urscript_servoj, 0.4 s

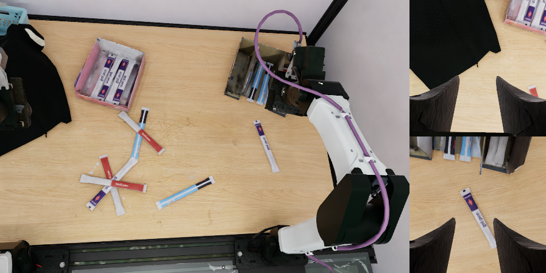R joints -2 95 73 -38 7 8, 380 -338 142, 50 -14 -85, -23 -97 2, 48. L joints 1 67 56 -31 1 0, 327 305 207, 75 0 -66, 0 -100 0, 47. Camera 2 0 853, 37 -16 -92, -6 -99 15
servoj([-0.0428, 1.6499, 1.2758, -0.6710, 0.1223, 0.1445]) # right
rq_move(117) # right
servoj([0.0109, 1.1716, 0.9825, -0.5394, 0.0192, 0.0036]) # left
rq_move(121) # left

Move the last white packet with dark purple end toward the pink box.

servoj([-0.2400, 1.2351, 0.6088, -0.2922, -0.2299, -0.2928]) # right
rq_move(118) # right
rq_move(119) # left
